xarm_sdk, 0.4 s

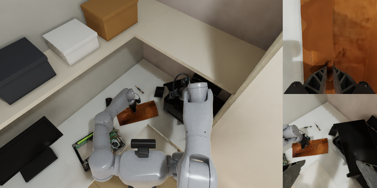R 356 -193 545, 56 10 -82, 15 -99 -2, 82. L 542 76 17, 6 -17 -98, -95 -30 -1, 9. Camera -179 7 1339, 56 1 -83, 1 -100 0
right.set_servo_cartesian([356.2, -192.6, 545.1, -178.6, -34.9, 7.9])
right.set_gripper_position(846)
left.set_servo_cartesian([542.1, 76.4, 17.4, -179.7, -10.1, -72.5])
left.set_gripper_position(92)

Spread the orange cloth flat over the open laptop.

left.set_servo_cartesian([569.6, 83.2, 67.6, -174.8, -10.1, -73.3])
left.set_gripper_position(0)
